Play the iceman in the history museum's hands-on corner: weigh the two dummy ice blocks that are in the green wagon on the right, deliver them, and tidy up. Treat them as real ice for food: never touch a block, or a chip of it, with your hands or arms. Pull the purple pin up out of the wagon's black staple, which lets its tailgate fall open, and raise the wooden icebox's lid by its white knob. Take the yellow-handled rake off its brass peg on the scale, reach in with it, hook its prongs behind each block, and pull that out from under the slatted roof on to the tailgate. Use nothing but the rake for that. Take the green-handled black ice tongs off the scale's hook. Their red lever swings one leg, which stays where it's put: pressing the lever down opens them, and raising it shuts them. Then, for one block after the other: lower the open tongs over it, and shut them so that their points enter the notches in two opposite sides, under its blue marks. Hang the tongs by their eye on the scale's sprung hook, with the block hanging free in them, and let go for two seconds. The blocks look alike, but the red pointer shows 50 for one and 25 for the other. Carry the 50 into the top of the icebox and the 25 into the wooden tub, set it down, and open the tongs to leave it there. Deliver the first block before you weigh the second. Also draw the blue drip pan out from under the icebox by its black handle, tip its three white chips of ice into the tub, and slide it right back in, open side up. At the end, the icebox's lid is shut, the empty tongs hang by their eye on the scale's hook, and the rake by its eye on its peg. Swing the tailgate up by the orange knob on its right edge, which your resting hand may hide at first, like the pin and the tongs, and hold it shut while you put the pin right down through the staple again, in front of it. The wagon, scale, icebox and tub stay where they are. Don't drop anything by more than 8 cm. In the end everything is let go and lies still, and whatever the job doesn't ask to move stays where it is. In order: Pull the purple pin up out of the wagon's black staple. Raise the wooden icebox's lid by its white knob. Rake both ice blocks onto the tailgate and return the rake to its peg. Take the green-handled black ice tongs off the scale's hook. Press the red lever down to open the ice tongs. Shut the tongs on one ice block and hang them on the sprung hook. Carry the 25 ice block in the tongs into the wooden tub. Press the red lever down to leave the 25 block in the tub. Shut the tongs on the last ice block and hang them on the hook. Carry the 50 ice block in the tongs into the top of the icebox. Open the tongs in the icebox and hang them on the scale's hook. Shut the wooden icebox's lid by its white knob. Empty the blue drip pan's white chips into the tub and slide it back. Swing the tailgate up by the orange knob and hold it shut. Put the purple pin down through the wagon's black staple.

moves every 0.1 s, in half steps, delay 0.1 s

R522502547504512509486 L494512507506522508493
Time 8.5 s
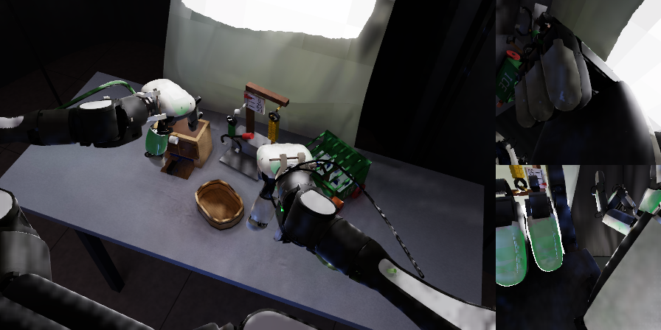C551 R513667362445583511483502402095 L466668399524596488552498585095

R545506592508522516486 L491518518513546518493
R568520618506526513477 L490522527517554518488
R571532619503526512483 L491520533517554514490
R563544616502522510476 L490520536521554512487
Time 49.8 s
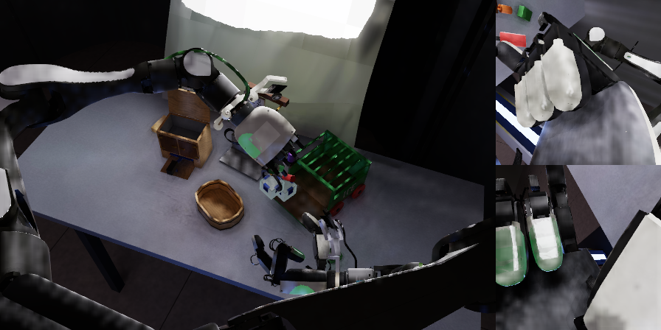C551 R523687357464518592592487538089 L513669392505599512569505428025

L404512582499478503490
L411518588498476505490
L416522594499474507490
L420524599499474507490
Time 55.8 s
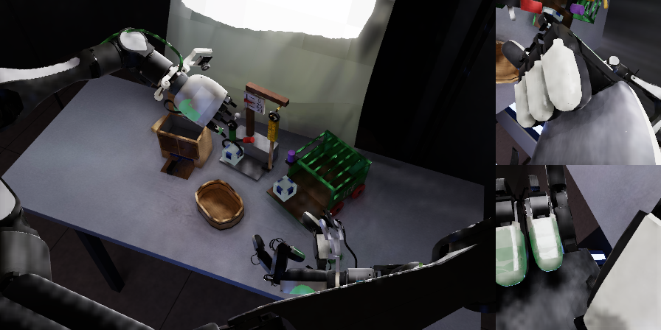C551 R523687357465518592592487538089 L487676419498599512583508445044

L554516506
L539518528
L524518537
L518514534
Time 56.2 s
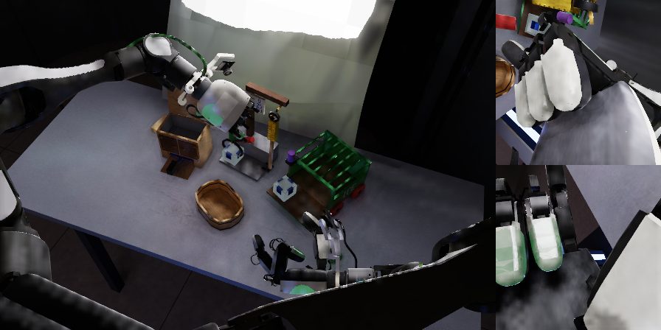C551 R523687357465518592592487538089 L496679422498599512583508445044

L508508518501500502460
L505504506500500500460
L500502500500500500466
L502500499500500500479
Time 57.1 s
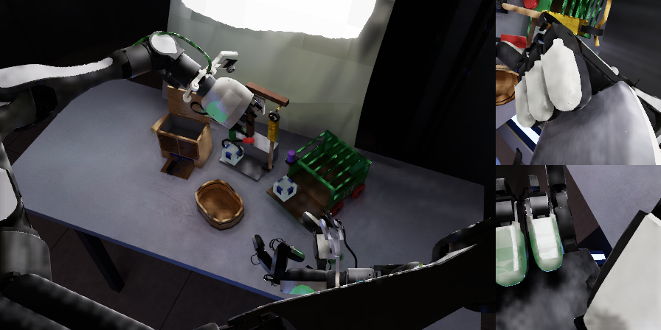C551 R523687357465518592592487538089 L496680425497599512583510445025

L502476499
L496480491
L489482481
L479486464
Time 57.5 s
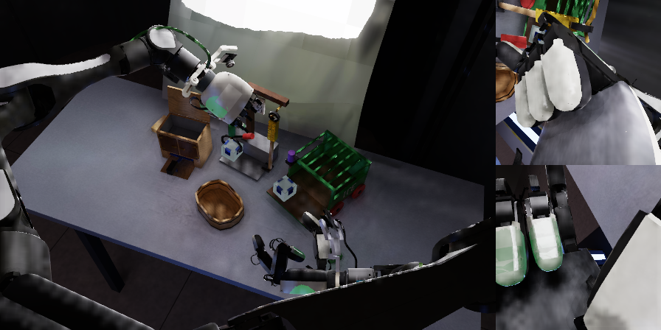C551 R523687357465518592592487538089 L495676423497599513583510445025

L473488455
L478492424500512500490
L488492407503520501490
L493490395503526503490
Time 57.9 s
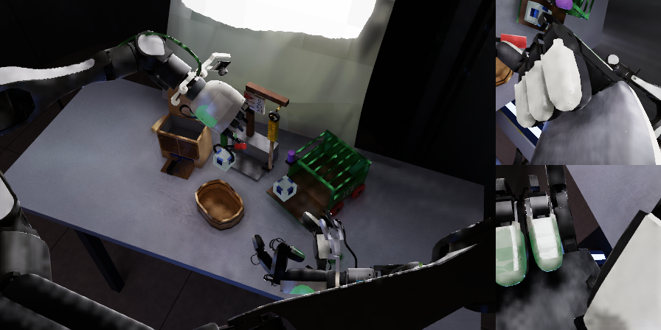C551 R523687357465518592592487538089 L491675411496599513579511440025

L495490394505526502490
R464504503497490503500 L496492396505526502490
R428508507494480505500 L493496400505524502490
R403510510494474507500 L497520435503516501490
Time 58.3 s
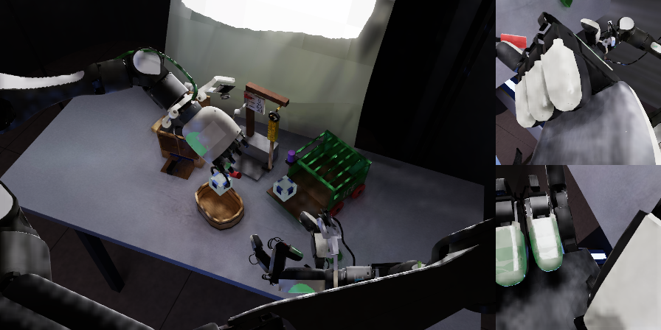C551 R516689358458520588589489545089 L491674389497599516566514426025

R397508510497472508500 L499544470502508499490
R398510512498472505500 L498560496
R400510513501472502500 L499564503
R430504519503484501500 L501548502
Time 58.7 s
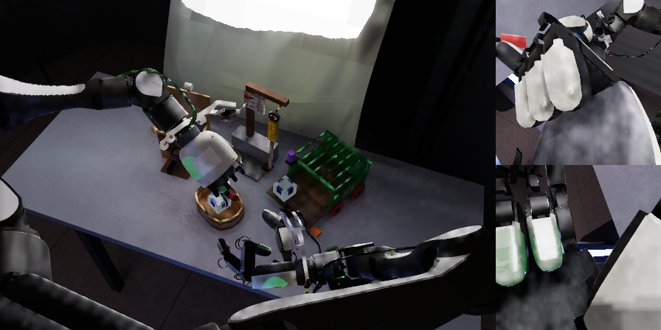C551 R500691359444522580580492559089 L490685387497598517564515424025

R457498522503494503500 L503534503
R476498524 L502514504
R482500524 L501504502
R487500515
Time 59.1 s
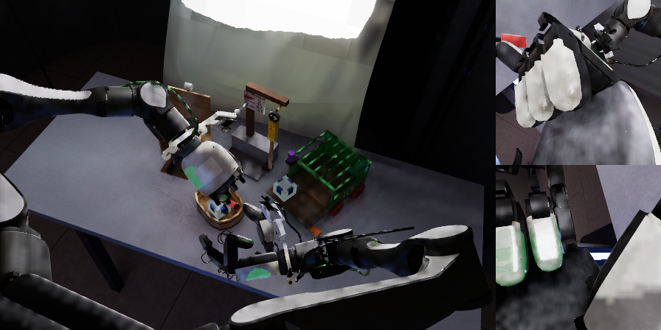C551 R494691364442521579579492561089 L490689387497599517564515425025

R491500504
hold
hold
hold
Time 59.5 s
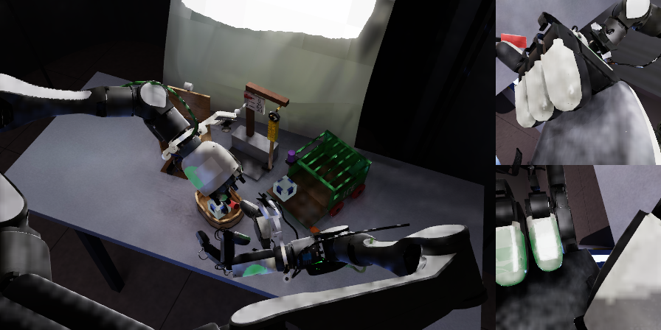C551 R493691364441520578579492561090 L490689387497599517565515425025

R489502510
R480502518502500504500
R472500524503502507500
R469502523503502507500
R478510515
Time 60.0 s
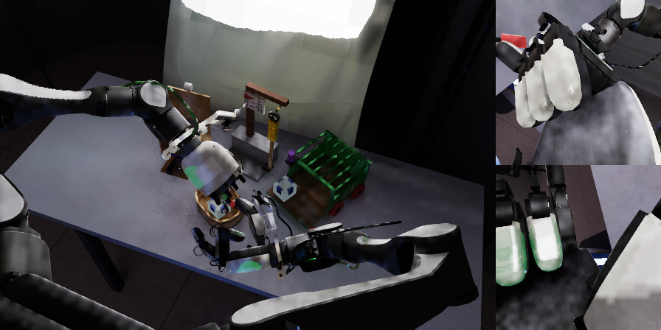C551 R489692368441517579579493560090 L490689387497599517565515425025

R490520507
R498532496495500498500
R502540490491500495500 L503500497
R502544490489502494500 L502502495
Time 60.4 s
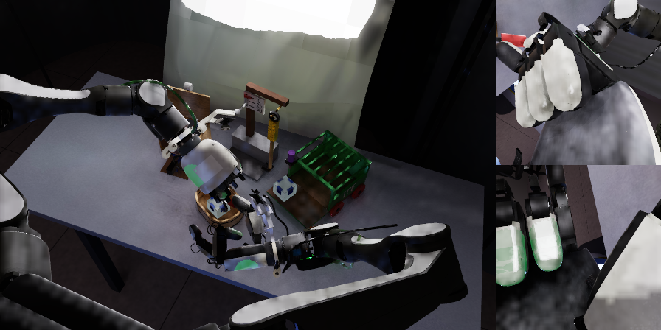C551 R489694368441517579579493561090 L490689388497598517566515426025

R500544491491502495500 L502502495
R499540489494500496500 L502500495
R502538490494500496500
R504524494
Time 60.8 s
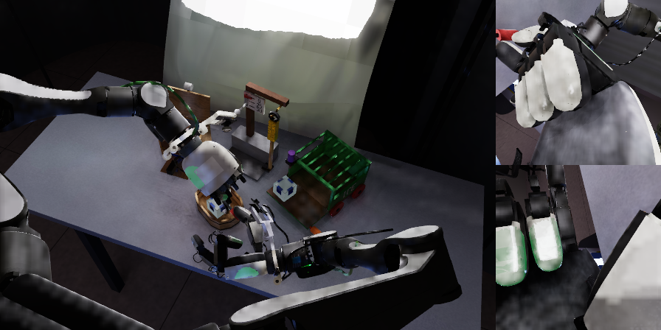C551 R489701367442522578579494561090 L490689387497599517565515425025

R503512497 L497500503
R517504479
R530496460
R540492448 L506500495
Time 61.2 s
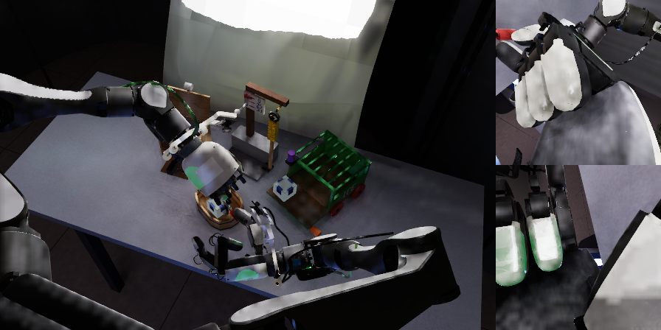C551 R491702364442523578580494560090 L490689387497599516565514425025

R542484448 L512502488
R560490483493520499500 L512500488
R578498517489540501500 L508498490
R588506534490548498500 L503480497
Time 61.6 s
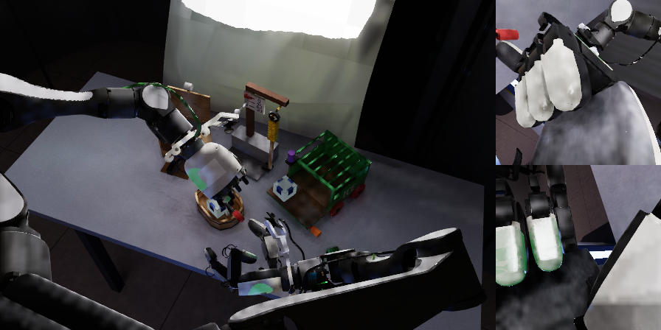C551 R501699361452525584586497551090 L492688385498599516565514425025

R590512533491548495500 L502462499
R590510533491546495500 L502452499
R588508532491546495500 L499454498
R587508535493546494500 L497452499
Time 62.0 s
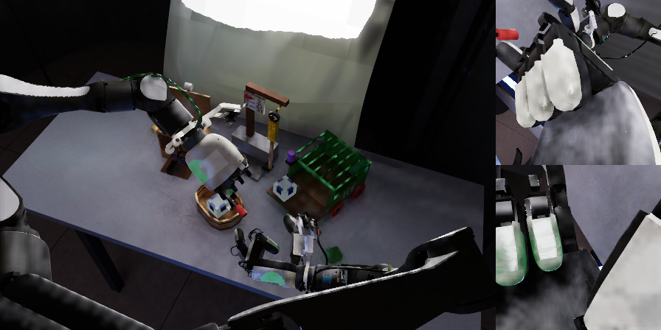C551 R518701369482530594598496520090 L493680385498599516566513426025

R586512533495546494500 L498448501
R552508518497528497500 L538456500499506494490
R518506501497508499500 L579466499499510487490
R500502496 L604478505497510488490
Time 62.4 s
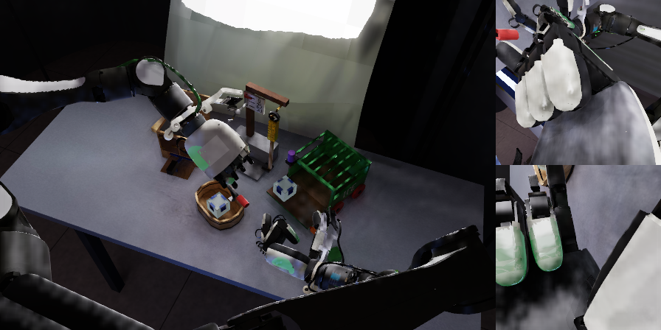C551 R530702374503532595600494499090 L498671385501599515564511424025

L611486510496508491490
L609504522494502496490
L609516526493500499490
L606530528494496501490
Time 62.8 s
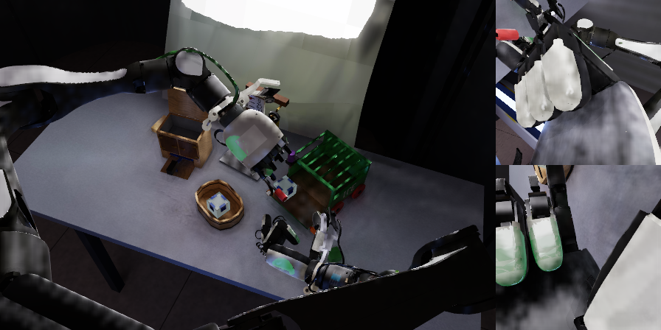C551 R530702374502532595600494500090 L519670389507599512562505422025

L601542528494492505490
L559536519495496504490
L521522512
L493516510
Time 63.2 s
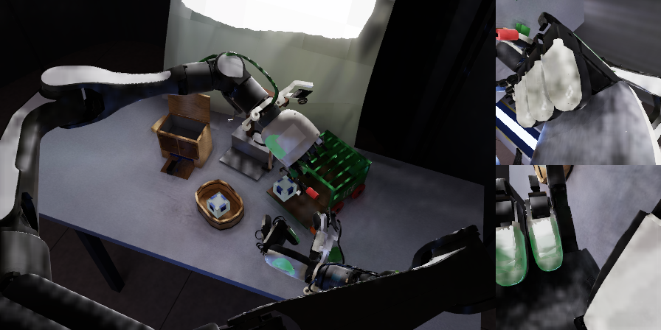C551 R530702373502532595600494500090 L531676393505599509564503423025

L491514513
L492512510
L494508505
L496504502
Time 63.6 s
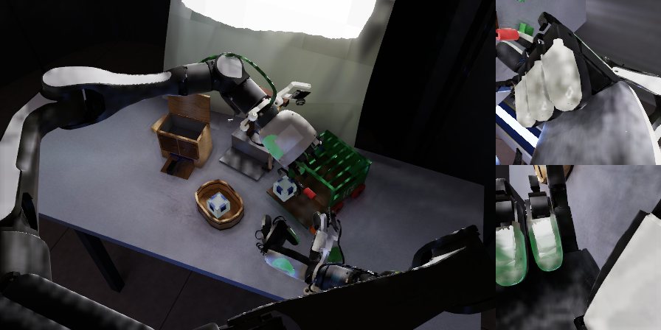C551 R530702373502532595600494500090 L530678394505600509564504424025

hold
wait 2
R497510526 L496512506
R493520552 L495520509499498498490
R492514544 L494522511
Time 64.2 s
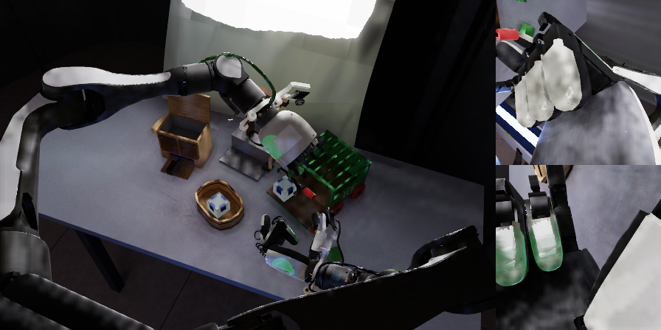C551 R529704376501533594600494501090 L530679395506599509564503423025

R495502522 L492524512499496498490
R498500505 L495514509
L498504505
R491500513 L495500509
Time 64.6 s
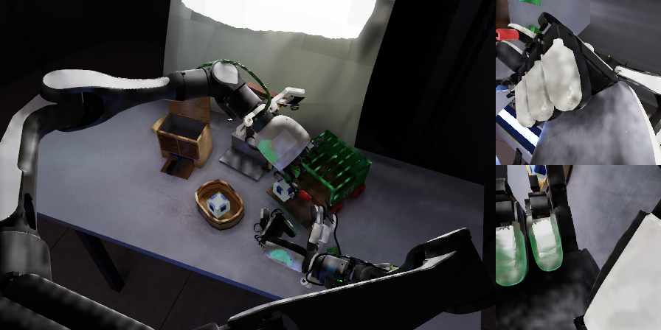C551 R529705379502532595600494500090 L528683396506599508565503424025

R480500524 L491502513
R472498531 L492502512
R473496532 L494502507
R483482521
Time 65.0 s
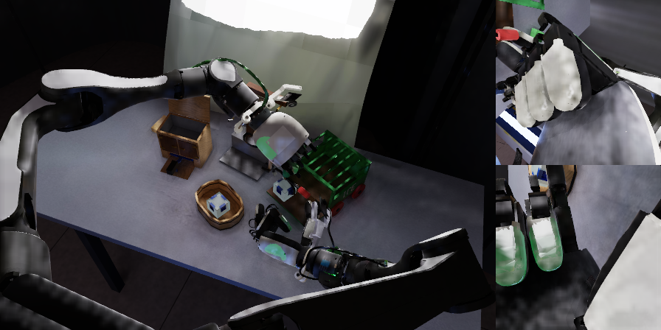C551 R525705384502532595600494500090 L527682398506599509566502425025

R493468510
R501462502
R503460501
R502460504
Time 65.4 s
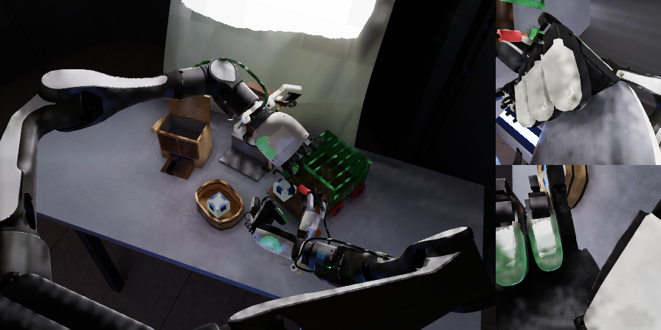C551 R524699385502532595600494500090 L527682398506599509566502425025

R501460506
R497462508
R496462511
R499474507
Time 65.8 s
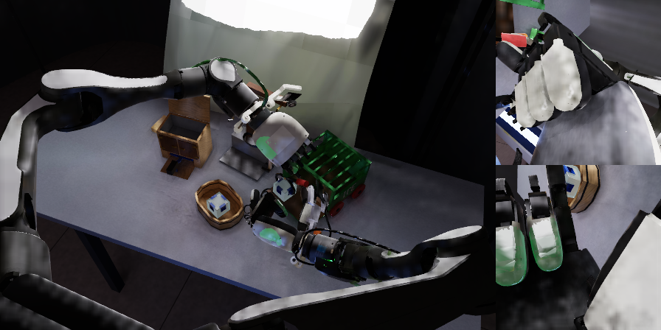C551 R523693386502533594600494500090 L527682398506599509566502425025

R500486504
R519492480
R537492456
R534496464
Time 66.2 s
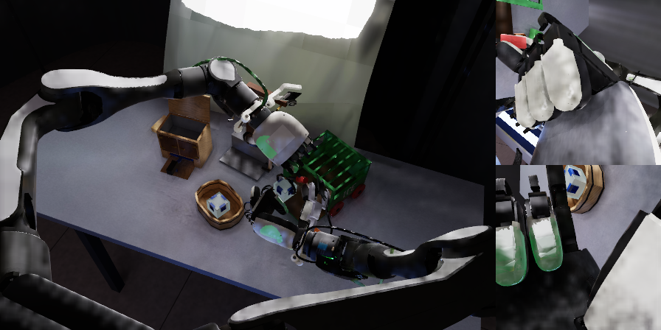C551 R525691383501531595600494501090 L527682398507599508566502425025

R518502483
R505500497
hold
hold
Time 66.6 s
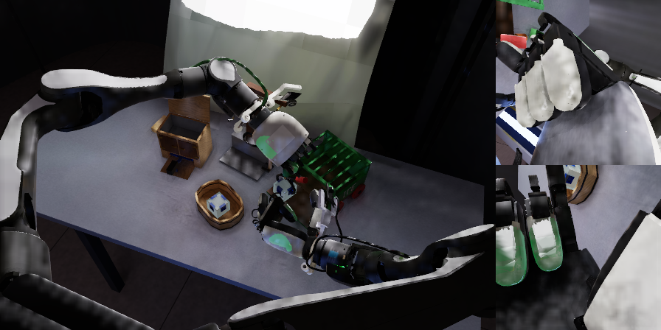C551 R527691380500531595600493502090 L527682398506599508566502425025

hold
R490490454510478498500 L499486494503500503490
R482482409518454496500 L498470490504500505490
R482484380519442493500 L498460486509502505490
R489484382521444493500 L497458488509500505490
R499492432511468495500 L458460495508498498490
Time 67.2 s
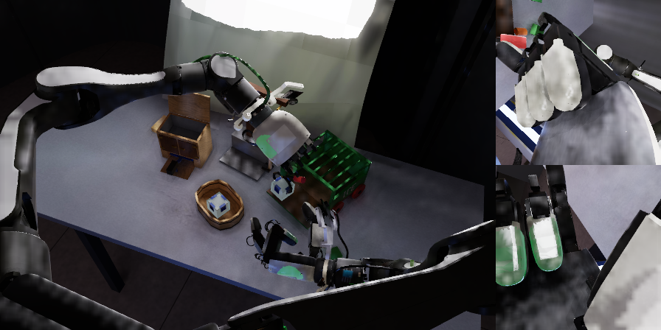C551 R522687361469518593594488533090 L525678396500599512565509425025

R505500478501490497500 L423458505506496495490
R507502501 L392468524503488497490
R503500503 L384478536504484498490
R503500503 L395490553503478501490
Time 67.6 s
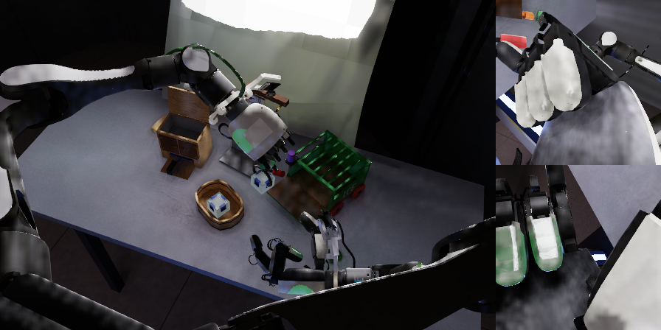C551 R522687357464517592591487538090 L509672398501599515569511428025

R503500503 L404498564502474504490
L416508581503470505490
L426512587501468506490
L460510567499478503490
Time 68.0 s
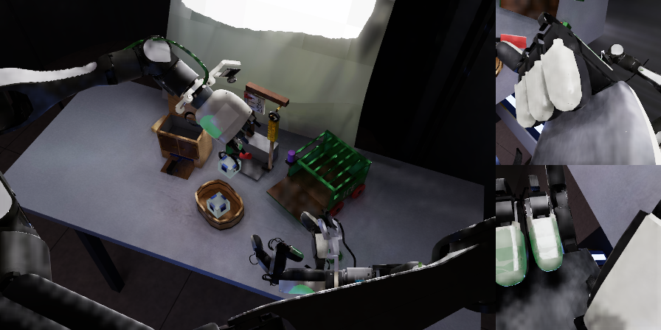C551 R522687357464517592591487538090 L492674411493599515580515441025

L493502541500490500490
L513498523
L521496512
L517496508
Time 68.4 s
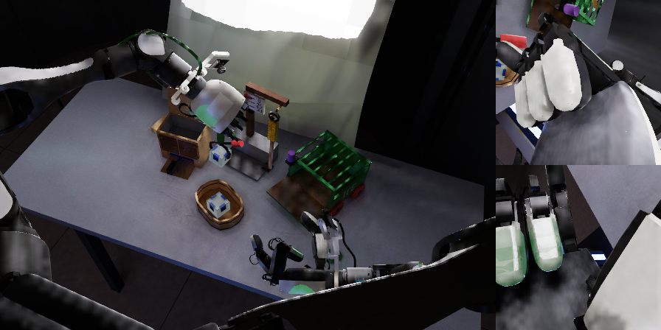C551 R523687357464517592592487538090 L491675417492599515582515445025

L509496505
L505494502
L504494500
L504496500
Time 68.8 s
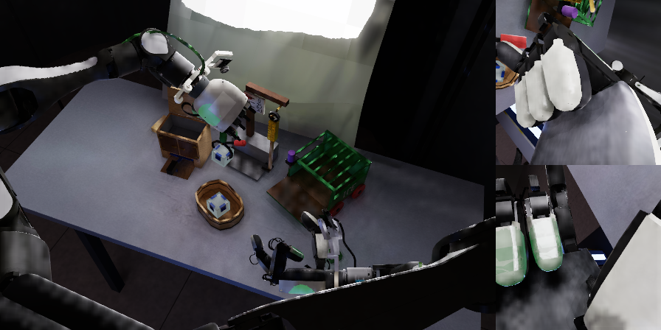C551 R523687357464517592592487538090 L492675418492599515582515445025

L504496500
L503496501
L503496501
hold
hold
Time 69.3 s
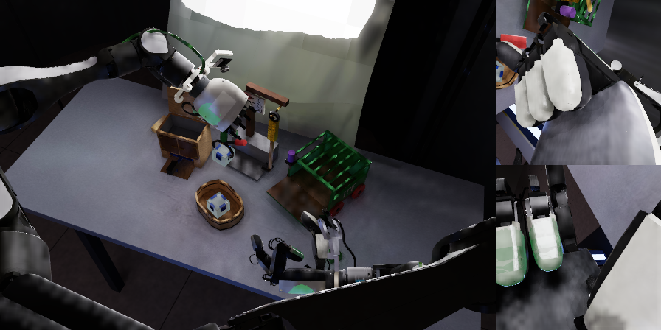C551 R523687357464517592592487538090 L492675418492599515582515445025

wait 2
L504498509
L507496519
L511500524
L512504521
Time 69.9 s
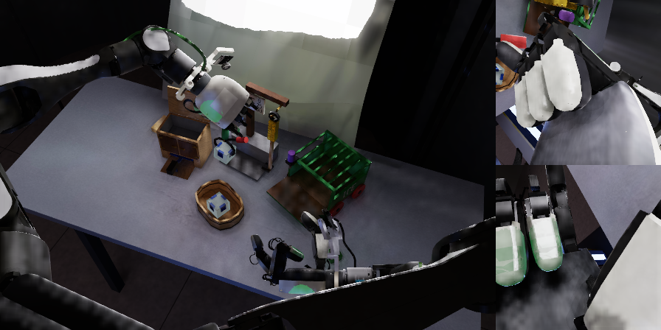C551 R523687357464517592592487538090 L493674421493599515583515445025

L512508516
L510510513
L509512514
L509512514
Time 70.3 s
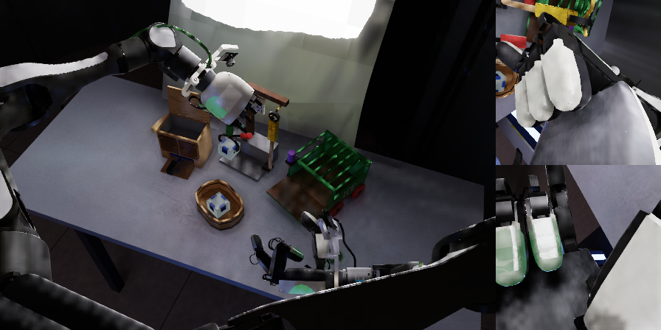C551 R523687357464517592592487538090 L496675424493599515582514445025

L503516507
L501520502
L499522498
L499524498
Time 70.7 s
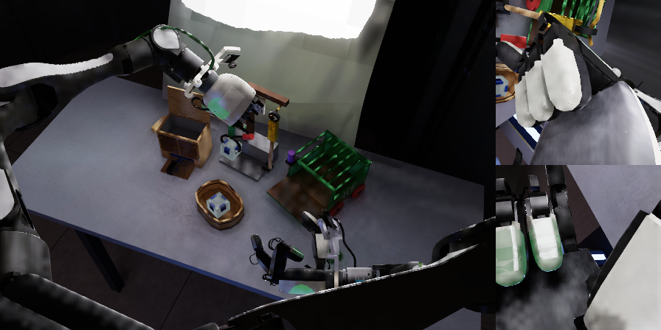C551 R523687357464517592592487538090 L496679425493599515582514445025

L499516498
L499508498
hold
hold
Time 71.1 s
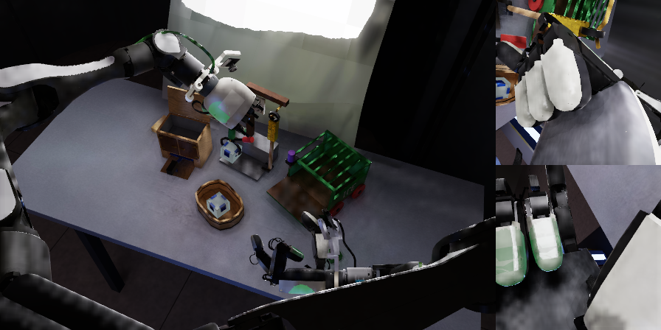C551 R523687357464517592592487538090 L496680425493599515582515445025

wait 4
L500500500500500500529
L500500500500500500529
L500500500500502500523
L496500502500500500514
L497500503500500500510
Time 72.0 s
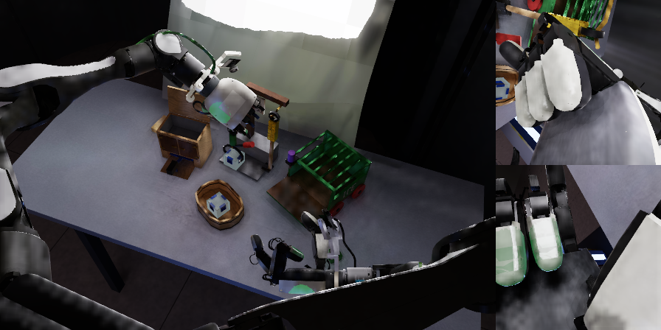C551 R523687357464517592592487538090 L497680425493599515582514445040

L498500501500500500507
L498502501500500500506
L498502501500500500505
hold
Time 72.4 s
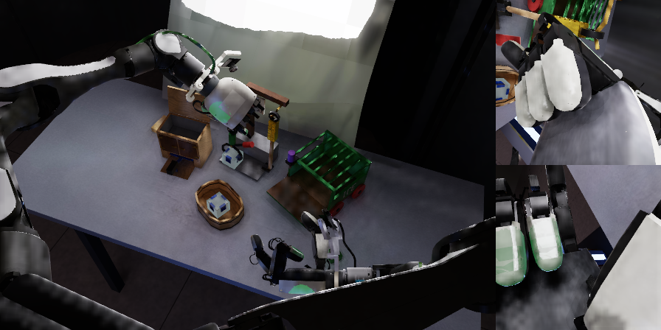C551 R523687357464517592592487538090 L497680425493599515582514445043

L486492480
L473484460
L453482465
L441482483
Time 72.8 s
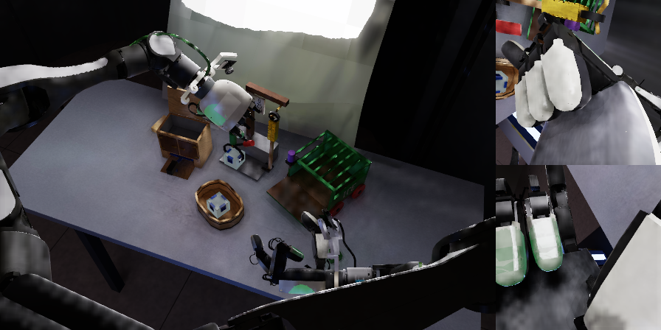C551 R523687357464517592592487538090 L493678419494599514582513444043

L425484509
L412486525
L440494519
L474498510
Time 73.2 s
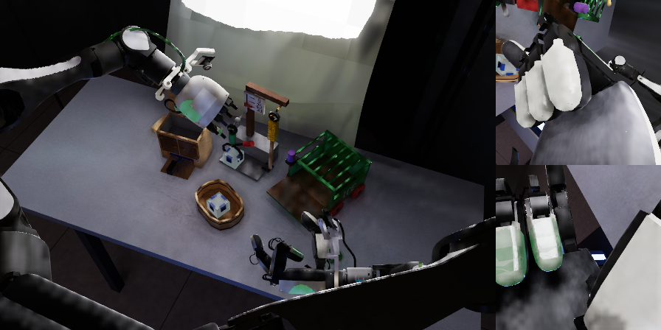C551 R523687357464517592592487538090 L479676422493599515583514445043

hold
L504500498
hold
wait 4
L529512487499500498500
